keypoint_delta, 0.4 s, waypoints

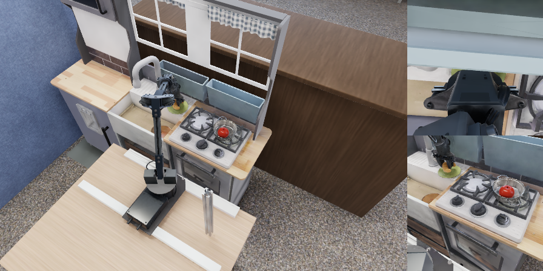R -133 927 926, 9 98 16, 90 -1 -44, 33. Camera 958, 0 79 62, 100 0 0

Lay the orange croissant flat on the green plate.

R502519503489499507508499497
